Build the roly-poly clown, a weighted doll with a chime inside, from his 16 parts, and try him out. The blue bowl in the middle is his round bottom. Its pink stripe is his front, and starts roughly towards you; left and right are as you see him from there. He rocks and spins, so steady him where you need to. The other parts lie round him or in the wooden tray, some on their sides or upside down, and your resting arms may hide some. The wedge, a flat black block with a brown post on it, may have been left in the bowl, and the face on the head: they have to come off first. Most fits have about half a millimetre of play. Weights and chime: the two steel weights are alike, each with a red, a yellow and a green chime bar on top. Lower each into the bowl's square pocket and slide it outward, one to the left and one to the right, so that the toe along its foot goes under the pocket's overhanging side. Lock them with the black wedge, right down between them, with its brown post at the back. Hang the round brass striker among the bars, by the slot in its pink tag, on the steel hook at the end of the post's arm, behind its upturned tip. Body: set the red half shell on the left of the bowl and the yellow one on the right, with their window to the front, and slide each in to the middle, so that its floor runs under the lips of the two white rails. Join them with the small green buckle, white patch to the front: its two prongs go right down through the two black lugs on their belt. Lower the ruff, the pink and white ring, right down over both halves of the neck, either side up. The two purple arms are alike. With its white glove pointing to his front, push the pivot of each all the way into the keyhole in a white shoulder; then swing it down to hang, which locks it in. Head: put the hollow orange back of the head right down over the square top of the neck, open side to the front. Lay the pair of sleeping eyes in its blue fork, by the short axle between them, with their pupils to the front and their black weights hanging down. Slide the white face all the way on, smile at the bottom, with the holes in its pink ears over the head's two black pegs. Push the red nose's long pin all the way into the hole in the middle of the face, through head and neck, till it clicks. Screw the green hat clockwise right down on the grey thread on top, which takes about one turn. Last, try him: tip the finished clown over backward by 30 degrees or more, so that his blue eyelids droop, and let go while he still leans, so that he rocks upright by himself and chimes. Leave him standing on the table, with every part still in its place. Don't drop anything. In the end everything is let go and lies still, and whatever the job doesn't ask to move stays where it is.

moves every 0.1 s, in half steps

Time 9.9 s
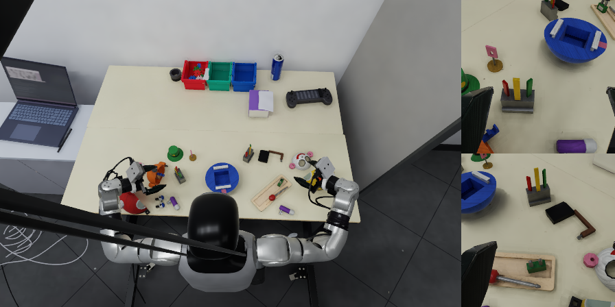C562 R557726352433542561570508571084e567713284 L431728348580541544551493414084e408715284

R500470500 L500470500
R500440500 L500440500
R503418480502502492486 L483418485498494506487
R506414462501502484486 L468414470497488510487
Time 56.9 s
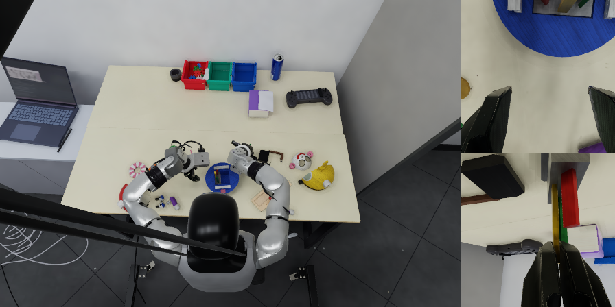C562 R515748388534571562413499550004e529700327 L462744357531595506513502401056e423698320

hold
hold
R502484500
R502468498
R500452498
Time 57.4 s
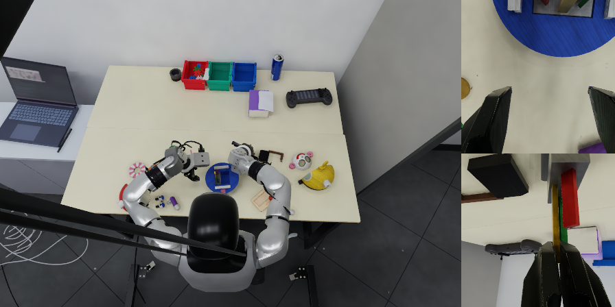C562 R515747387535571561412502548004e530699327 L462744357531595506513502401056e423698320

R496438504
R492448508504502506497
R492468506504502504497
R494480504504504504497
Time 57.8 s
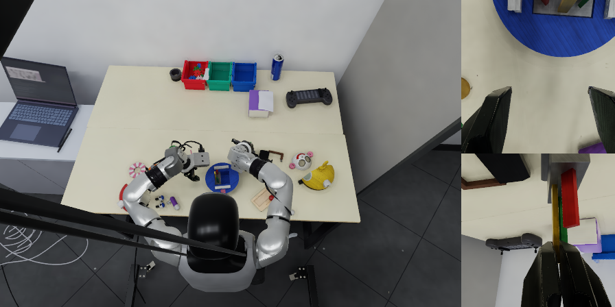C562 R515742386535572560412503548004e531696327 L462744357531595506513502401056e423698320

R496480506506504504497
R496478508506504504497
R494480508506502504497
R496482506504502504497
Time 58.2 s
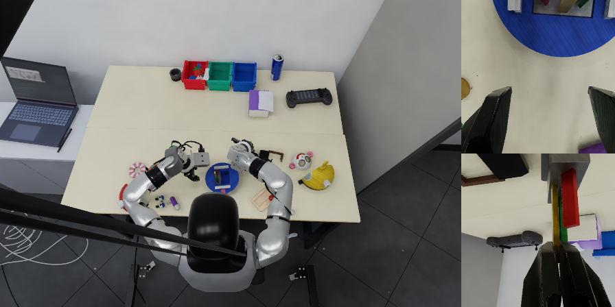C562 R515740387535571561413501549004e531695327 L462744357531595506513502401056e423698320

R498490504
R500494502
hold
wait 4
R483486481500488500497 L502486506499504490508
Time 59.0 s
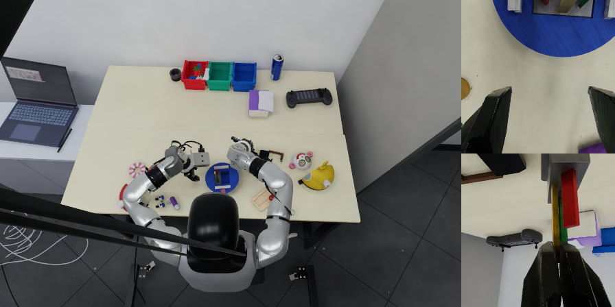C562 R515739387534571562413500549004e532694327 L462743357532595506513502401058e423698320

R466472460500476502497 L505474512497508480508
R451464443500466502497 L513470511496512470500
R442466435500460500497 L520474507496512468500
R453474448502466500497 L518480503499510474500
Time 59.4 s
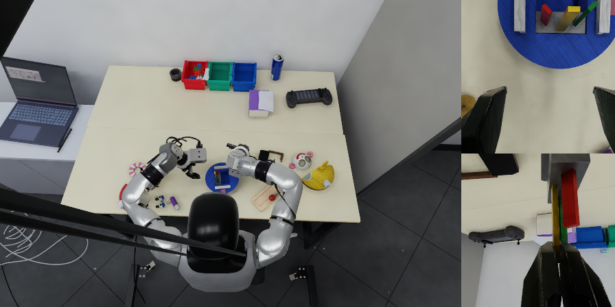C562 R509733378523572566406499533004e538690325 L464740359545589503507499400064e422699319

R455478448502466500497 L524484501500508472500
R451476445502464500497 L532486498500510468500
R459478452500470500497 L530488498500508472500
R453484452500470500497 L530490500502506472500
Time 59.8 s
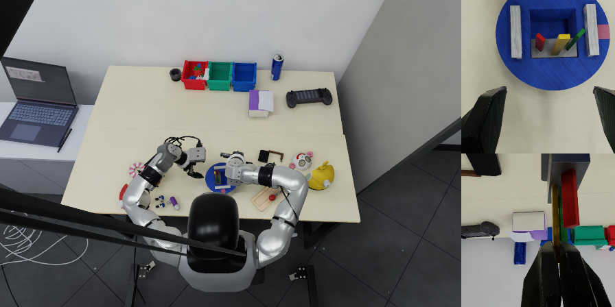C562 R502729370511571569401499516004e541687324 L468739359559581500502498400064e422702318

R455492454500470498497 L528496500503504474500
R455494454500470500497e496480498 L528498500503504474500
R468496468500480500497e494480498 L520494501503504480500
R475508475498486500497 L514500501503504484500
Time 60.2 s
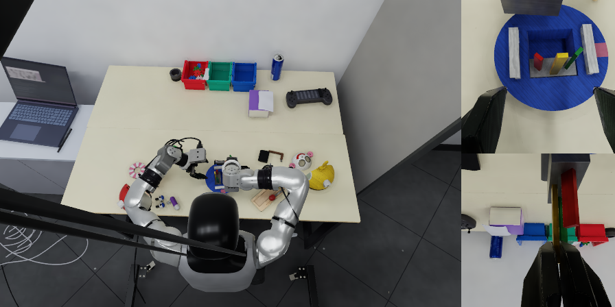C562 R496726364501570571400499502004e540684323 L472740359568573499500499400064e422705317

R477520475494488498497 L512502501503502486500
R475516479496488498497 L512504499503502488500
R479512483498490500497 L512502499501500490500
R483512485498492500497 L512502499501502490500
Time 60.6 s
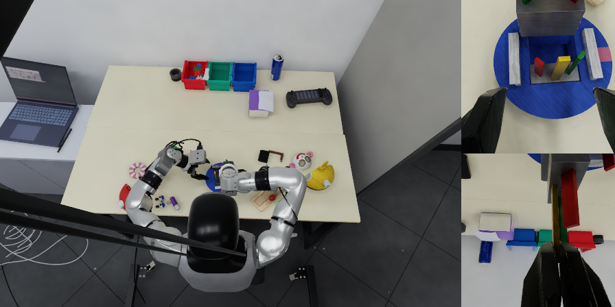C562 R492728360497571570400500496004e538684324 L473742359572569499499500400064e422707317

R483510487500492500497 L510502499501502490500
R483510487500492498497e486492503 L508502502502500492500
R485510489498492498497e486490503 L508500502502500492500
R489512491498494500497 L508498500502500492500
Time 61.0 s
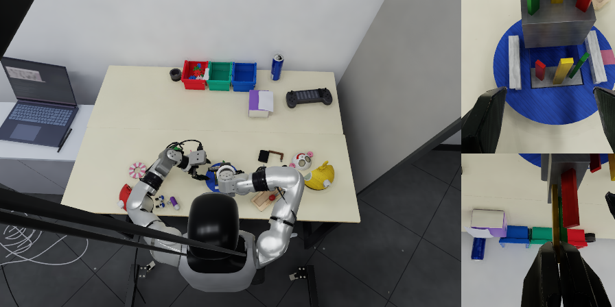C562 R489728359495570571400500492004e537682324 L474743359574567500499501400064e422709317

R493516490 L506498500
R496512492 L506494498
R498510494 L504494498
R498510494 L504494498
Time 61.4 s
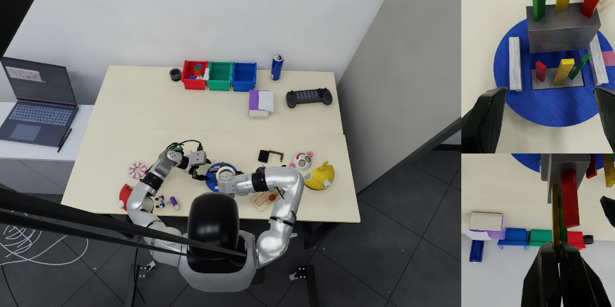C562 R489728359494571570400500492004e536682324 L475743359575566500499501400064e422709316

R498510496 L504494498
R498510496 L502496500
R498506498
hold
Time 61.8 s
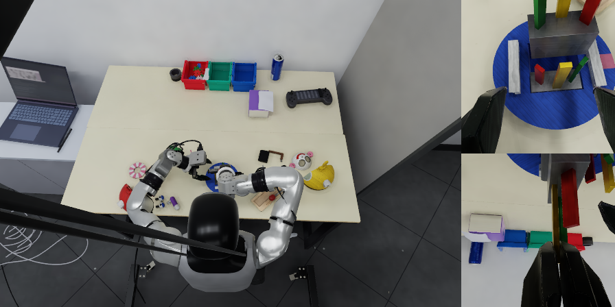C562 R489729358494571570400500491004e536683325 L475743359576565500499501400064e422709316

hold
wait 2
R500506500
R498512502500502502497
R498516502
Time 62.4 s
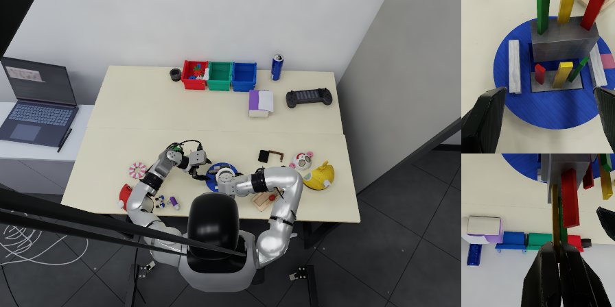C562 R488731358494572569400500491004e536684325 L475743359576565500499501400064e422709316

R500510504502504504497
R500510504
R500512504
R500510502
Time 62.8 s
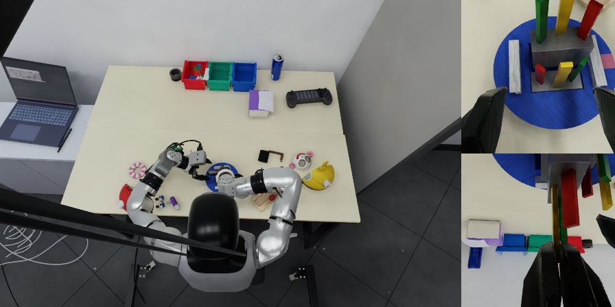C562 R488734358493571570400499492004e536686325 L475743359576565500499501400064e422709316

R502502504e496492500
Re496490500
hold
R502502496
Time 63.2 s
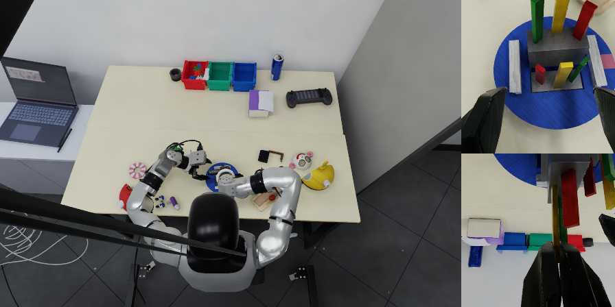C562 R488734359493570571400499492004e535685325 L475743359576565500499501400064e422709316

hold
hold
hold
hold
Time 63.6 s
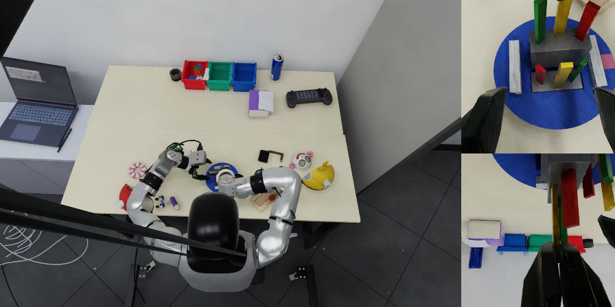C562 R488734358493571570400498492004e535685325 L475743359576565500499501400064e422709316

hold
R500504502
R500508502
R500512502
R500514502
R498510502
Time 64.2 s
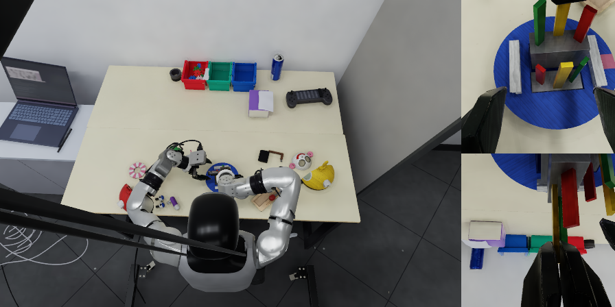C562 R489735359494571570400498493004e535686326 L475743359576565500499501400064e422709316

R500510500
R500506498
R500506498
R500504498
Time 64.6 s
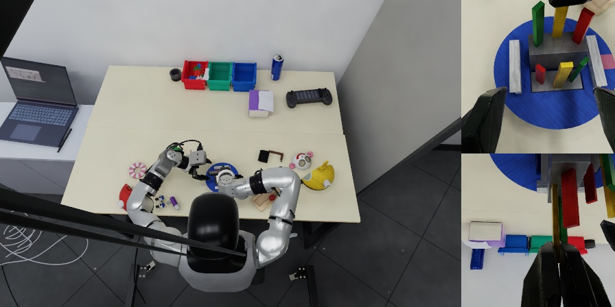C562 R489735359494571571400498493004e535686326 L475743359576565500499501400064e422709316

R500504498
hold
hold
hold
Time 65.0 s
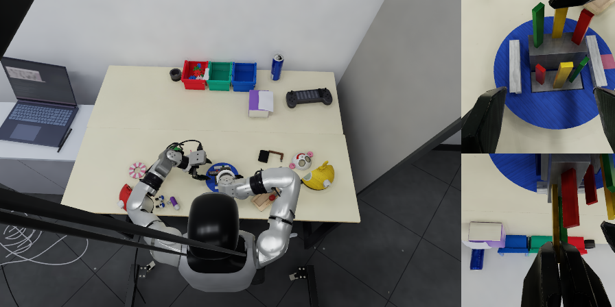C562 R489736359494571571400498493004e535687326 L475743359576565500499501400064e422709316

hold
R500512500
R500522500
R500528500
R498524500
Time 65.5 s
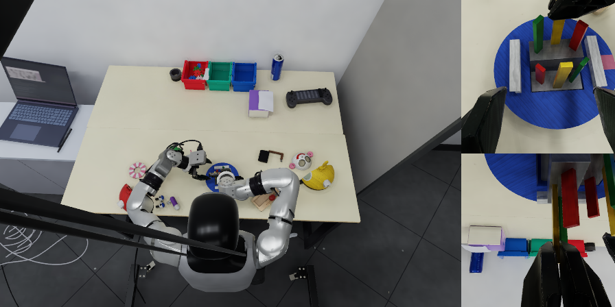C562 R489739359494571570400499493004e534688326 L475743359576565500499501400064e422709316

R498520500
R498512500
R498510500
R498512500
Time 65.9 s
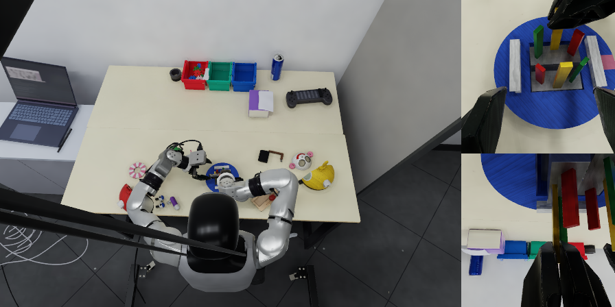C562 R489742359494571570400499493004e534690326 L475743359576565500499501400064e422709316

R498516498
R498514500
R500508500
hold
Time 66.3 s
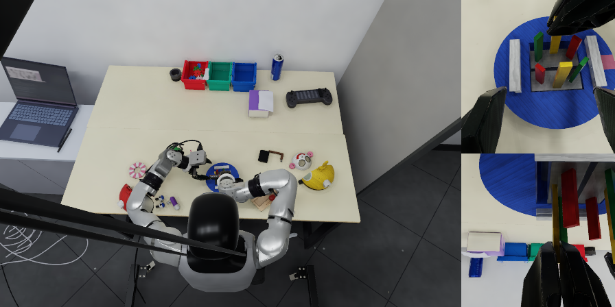C562 R489743359494571571400499493004e534692326 L475743359576565500499501400064e422709316

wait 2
R504502500
R508502500
R512502499500502500497
R514502499
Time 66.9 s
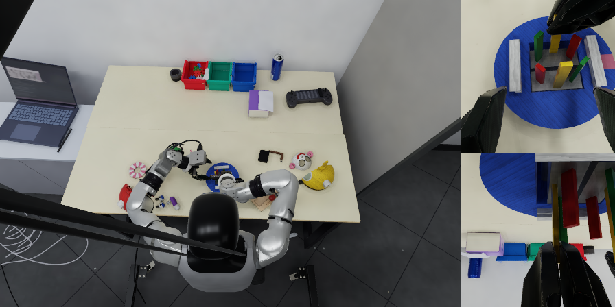C562 R489743359493570571400497492004e534692326 L475743359576565500499501400064e422709316

R516502499
R518502501
R514502501
R510502499
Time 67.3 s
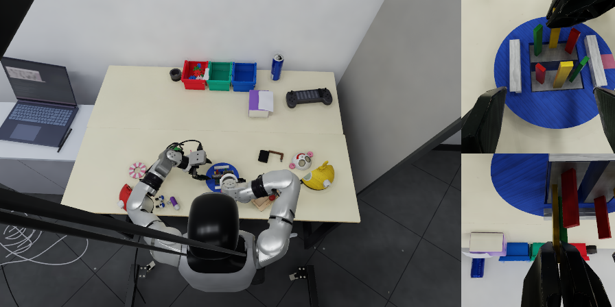C562 R491743359493570571400497493004e536691326 L475743359576565500499501400064e422709316

R506502500
R506502500
R506502500
R506502500
R506502500
R504502500
R504502500
R504502500
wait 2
R500502500498500498514
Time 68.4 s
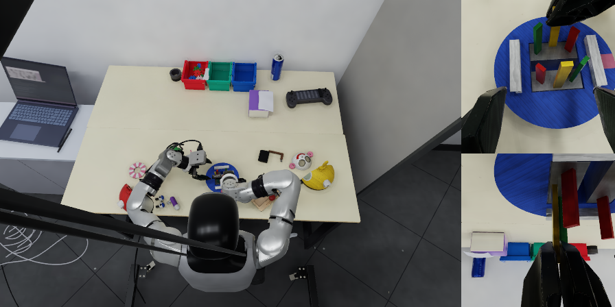C562 R491743359494570571400498493006e536691326 L475743359576565500499501400064e422709316

R500500500500500500513
R498500498500500502509
R494498498
R495484484
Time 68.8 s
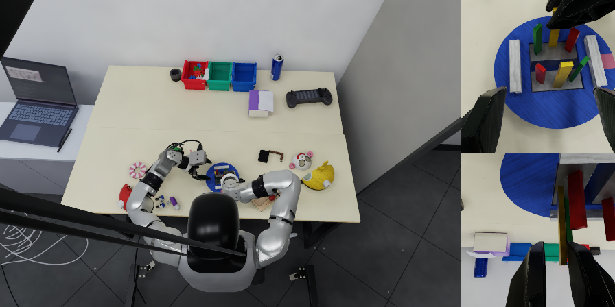C562 R492744358495571571400499494016e536691326 L475743359576565500499501400064e422709316

R496470470
R498456460
R496452458
R496470472
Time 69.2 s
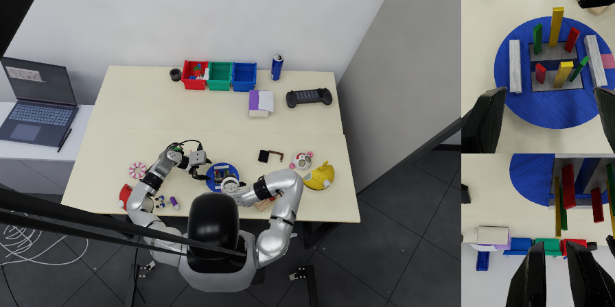C562 R492737353494570571400499493016e537688325 L475743359576565500499501400064e422709316

R495486486
R498496496
R498496498
R498496500
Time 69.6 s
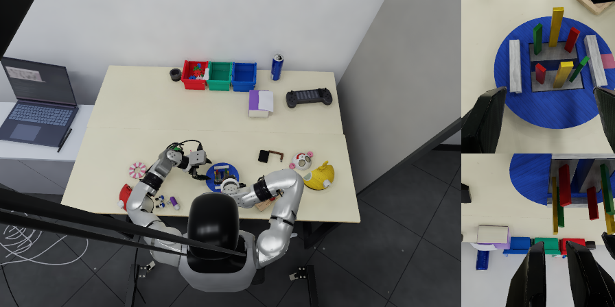C562 R492737351494570571400498493016e538688325 L475743359576565500499501400064e422709316

R498496500
R498496500
hold
hold
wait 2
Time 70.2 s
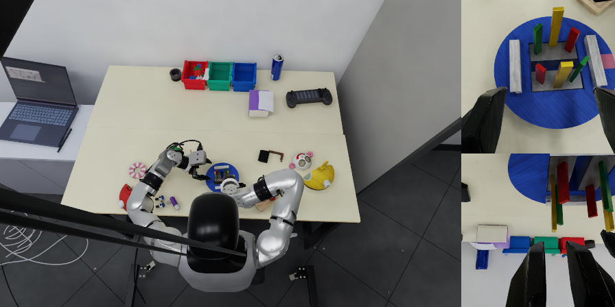C562 R492736351493570571400498493016e538687325 L475743359576565500499501400064e422709316

R525498517496506494540
R552498531493512488540
R552500531493512488526
R550516529490512493507
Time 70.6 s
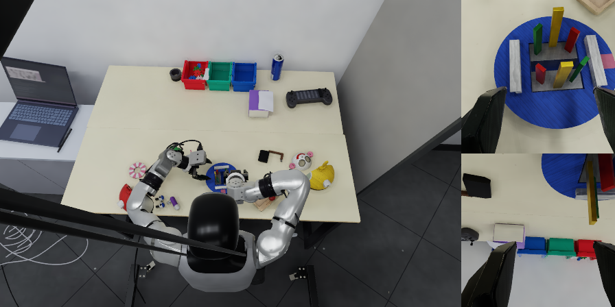C562 R500735356502572569400502500056e542685323 L475743359576565500499501400064e422709316

R554526533488512495500
R566532538486516493500
R566540538484514495500
R564544539482516499500
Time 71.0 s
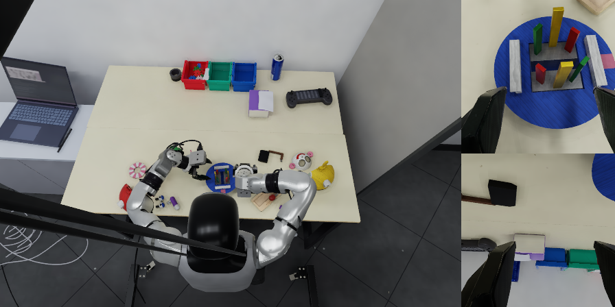C562 R510740363509577563400505508057e546685321 L475743359576565500499501400064e422709316

R566544538482516499500
R562546541482516503500
R556548539484516505500
R550544535486514505500
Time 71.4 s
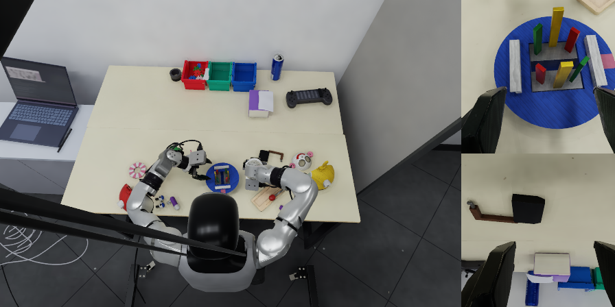C562 R520747370512583555402503517057e547687320 L475743359576565500499501400064e422709316

R538534528488512503500
R531530522492510502500
R523528519494508504500
R521524517494506502500
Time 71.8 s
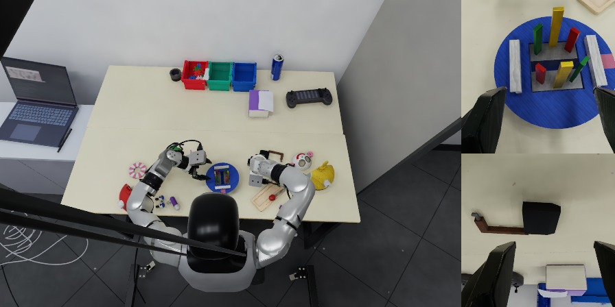C562 R524752374513585551402502522057e546689322 L475743359576565500499501400064e422709316

R517520513494506502500
R515516511496506502500
R515516509496504502500
R513516509
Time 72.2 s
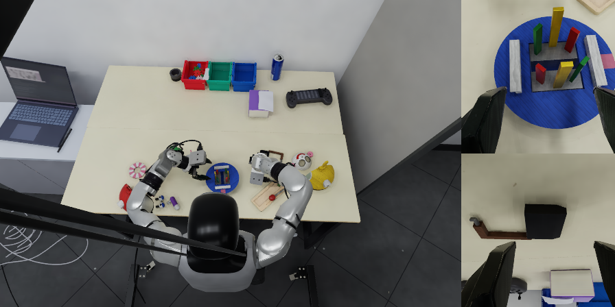C562 R525755377512586549403500524057e544691322 L475743359576565500499501400064e422709316

R514516507496504500500
R512514505
R510508503
R508506502
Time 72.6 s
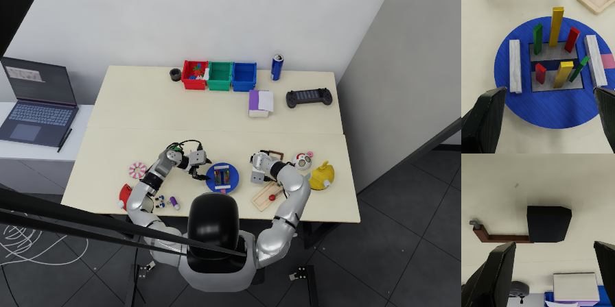C562 R527756378513587548403500525057e543692323 L475743359576565500499501400064e422709316

R506504500
R506504498
R504504498
R504504498
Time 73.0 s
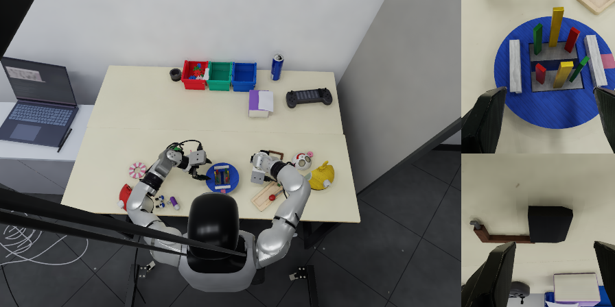C562 R527756378513587548403500525057e543692323 L475743359576565500499501400064e422709316

R504504498
R504502500
hold
hold
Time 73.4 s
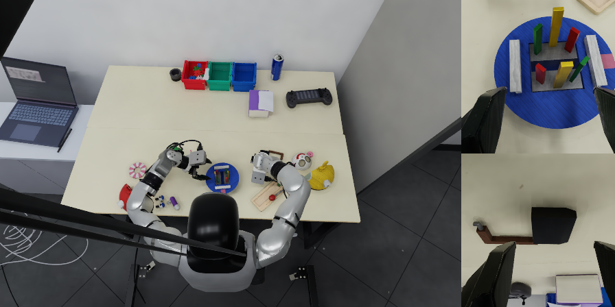C562 R527757378513587547403501526057e543692323 L475743359576565500499501400064e422709316

hold
hold
R501516512500502502500
R503528522502502502500
R507524522
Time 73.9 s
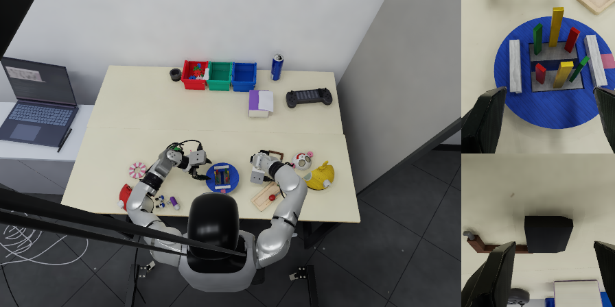C562 R527760379512587547404499526057e541695324 L475743359576565500499501400064e422709316

R513516521
R511516519
R509518518
R511510513
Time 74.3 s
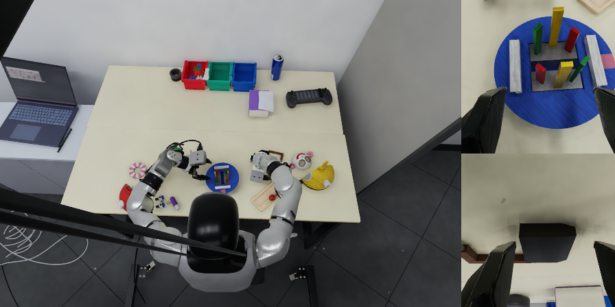C562 R527764382512587547404498527057e538698325 L475743359576565500499501400064e422709316

R511508511
R511510509
R511512511
R513510511
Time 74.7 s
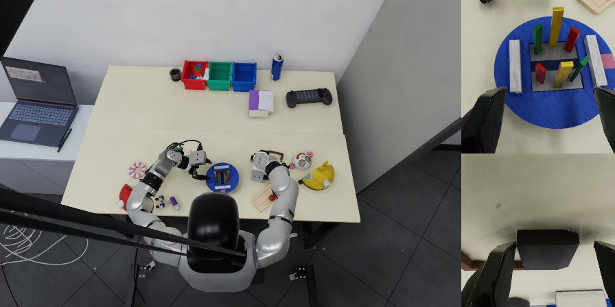C562 R527766383511587547404498527057e536700325 L475743359576565500499501400064e422709316

R511508509
R510504507
R508500504
R508500502
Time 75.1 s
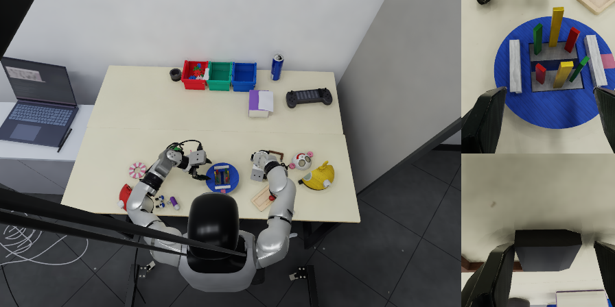C562 R527767384511587548404498527057e534702326 L475743359576565500499501400064e422709316

R508502500
R508500500
R508500500
R508500500
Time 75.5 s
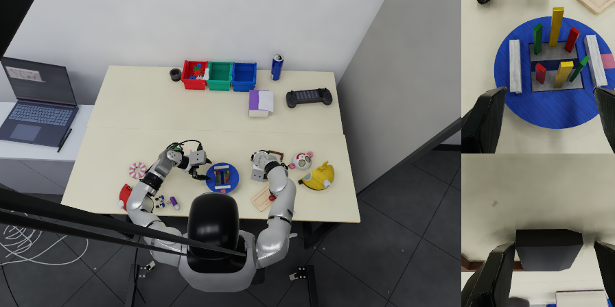C562 R528767385511587548404498527057e534702326 L475743359576565500499501400064e422709316

R506502500
R504502500
R504500500
hold
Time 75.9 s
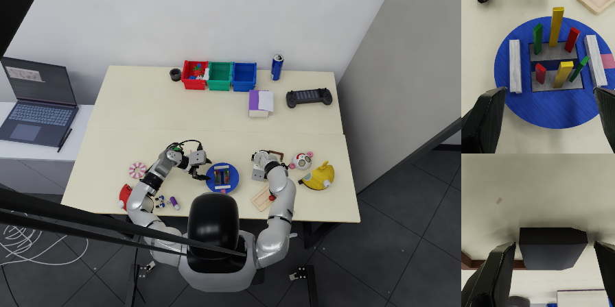C562 R528766385512587548404499527057e534702326 L475743359576565500499501400064e422709316

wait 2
R502502498500502498500
R504502496
R504502496
R502502496
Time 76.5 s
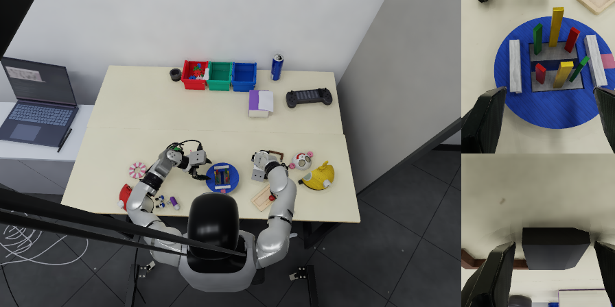C562 R529766385513586549404499527057e535702325 L475743359576565500499501400064e422709316

R500502498500500500460
R500502498500500500460
R502502498500500500460
R500502498500500500460
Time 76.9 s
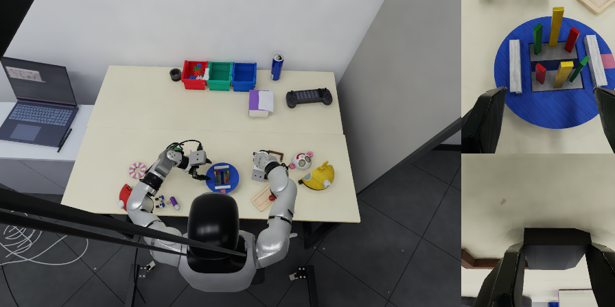C562 R529766384514586549404500527041e535701325 L475743359576565500499501400064e422709316

R500502498500500500460
R500502498500500500460
R500484500
R500466500
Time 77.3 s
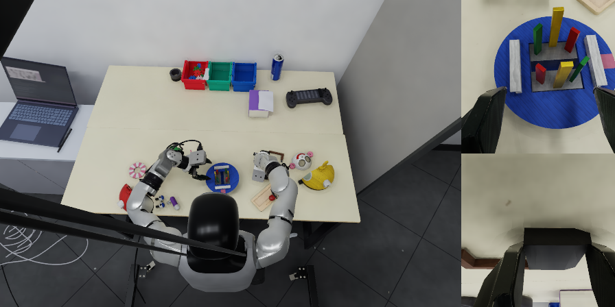C562 R530766383515587547404501527041e536701325 L475743359576565500499501400064e422709316

R498452502
R489438511504500504490
R487450515506500506490
R487470513506500506490
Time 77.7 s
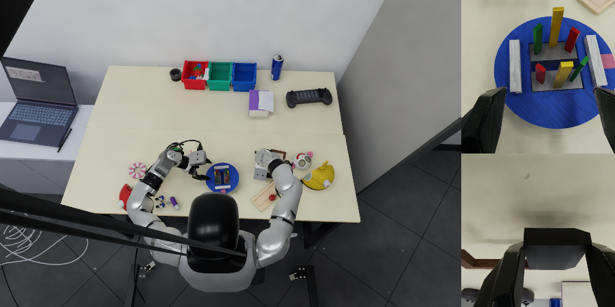C562 R531761382516587546404503526041e538696325 L475743359576565500499501400064e422709316

R489480513506500506490
R489480515506502506490
R491478517508502506490
R491478517508502506490
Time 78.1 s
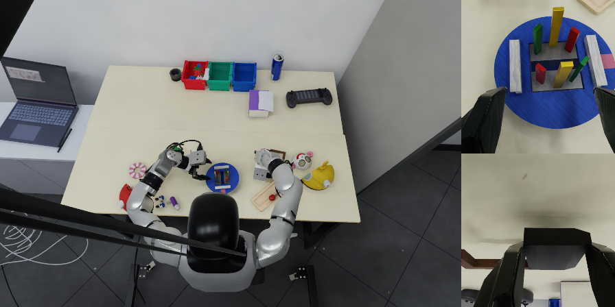C562 R530760383515587547404502527041e538696325 L475743359576565500499501400064e422709316

R493482512506502504490
R494490508
R496496504
hold
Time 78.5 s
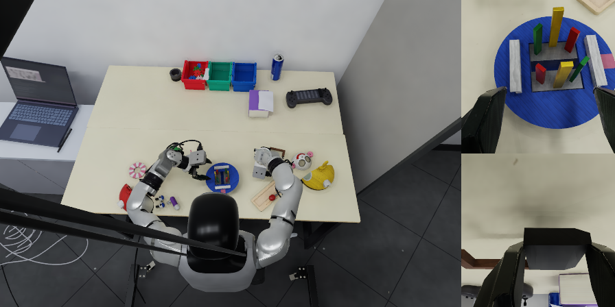C562 R529758384514586548404500527041e538695325 L475743359576565500499501400064e422709316

hold
hold
R498486494501502512490 L500496498510494495460
R495474488501504524490 L502492496517488489460
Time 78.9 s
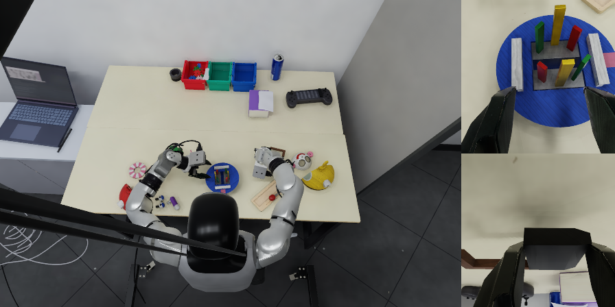C562 R530757384512587548404497529041e540694324 L474743359576564504502504400040e421710315

R493462480500504538490 L505484490527484483475
R481458475500504544490 L509476489531482478493
R476450471499504548490 L509470487535480476500
R470446468499502548490 L511468487537480476500
